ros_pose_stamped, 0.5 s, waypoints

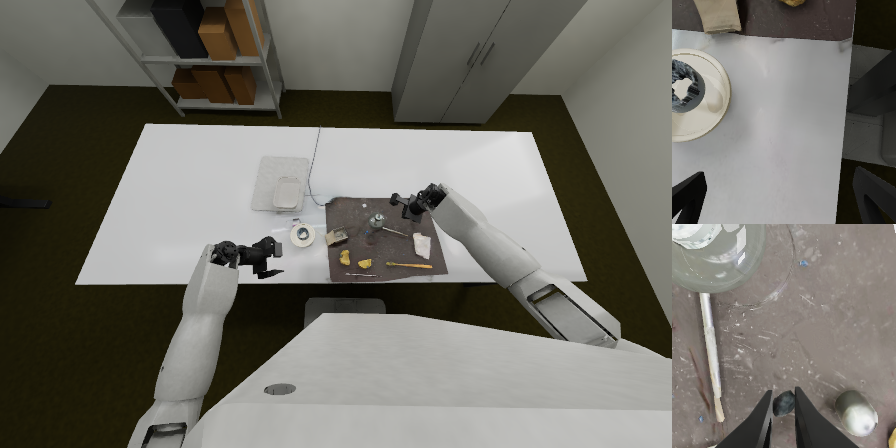R 510 -226 65, 7 19 -98, 94 -34 0, 13. L 304 266 131, 10 -56 -82, -99 -17 0, 88. Base. Head 0 69. Camera 159 62 894, 35 0 -94, 2 -100 0
right_pose: {position: {x: 0.5099, y: -0.2255, z: 0.0651}, orientation: {x: -0.814, y: -0.572, z: -0.086, w: 0.058}}
right_gripper: {position: 0.0134}
left_pose: {position: {x: 0.3036, y: 0.2663, z: 0.1314}, orientation: {x: 0.731, y: -0.614, z: 0.228, w: 0.193}}
left_gripper: {position: 0.0883}
base: {forward: 0.0000, left: 0.0000, turn_left: 0.000}
head: {pan: 0.000, tilt: 1.205}

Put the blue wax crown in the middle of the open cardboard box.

right_pose: {position: {x: 0.4303, y: -0.0769, z: 0.0718}, orientation: {x: -0.696, y: -0.712, z: -0.054, w: 0.074}}
right_gripper: {position: 0.0074}
left_pose: {position: {x: 0.3037, y: 0.2663, z: 0.1315}, orientation: {x: 0.731, y: -0.614, z: 0.228, w: 0.193}}
left_gripper: {position: 0.0895}
base: {forward: -0.0001, left: -0.0002, turn_left: -0.001}
